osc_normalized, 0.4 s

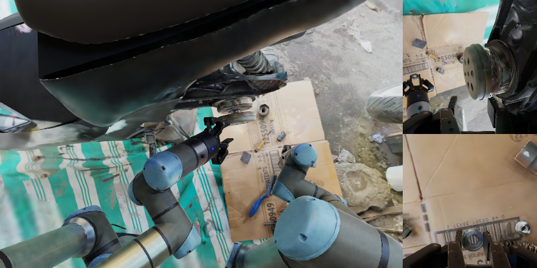R 418 -308 74, 1 -7 -100, -100 -3 -1, 31. L 448 -35 427, 50 -49 -71, 86 29 41, 44. Camera 270 24 1219, 20 2 -98, 11 -99 0

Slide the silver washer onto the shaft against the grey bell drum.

[0.190, 0.085, 0.019, -0.041, -0.280, -0.304, 1.00, 0.000, 0.000, 0.000, 0.000, 0.000, 0.000, 0.00]
